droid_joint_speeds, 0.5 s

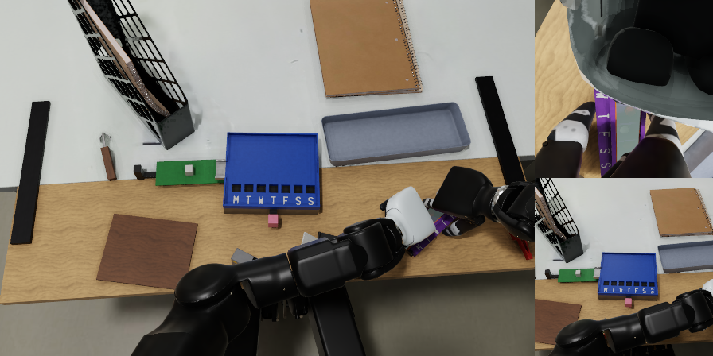R joints -84 -54 125 3 -7 5 -4, 449 -259 14, 12 10 -99, 74 66 16, 50, tips 10 34 210, 15 98 204, -3 54 137, -25 64 135, -47 75 135. L joints -60 -8 -60 23 65 2 -43, 400 -196 28, -7 -21 -97, 65 -75 12, 11, tips 9 60 193, 17 126 183, 25 88 133, 47 95 126, 69 106 120. Camera 119 51 891, 42 0 -91, -1 -100 0

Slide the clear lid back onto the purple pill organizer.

[0.00, 0.00, 0.00, 0.00, 0.00, 0.00, 0.00, 0.63, 0.000, 0.000, 0.000, 0.000, 0.000, 0.000, 0.000, 0.000, 0.000, 0.000, 0.000, 0.000, 0.000, 0.000, 0.000, -0.06, -0.02, -0.06, 0.10, -0.07, 0.03, 0.07, 1.00, 0.000, 0.000, 0.000, 0.000, 0.000, 0.000, 0.000, 0.000, 0.000, 0.000, 0.000, 0.000, 0.000, 0.000, 0.000]
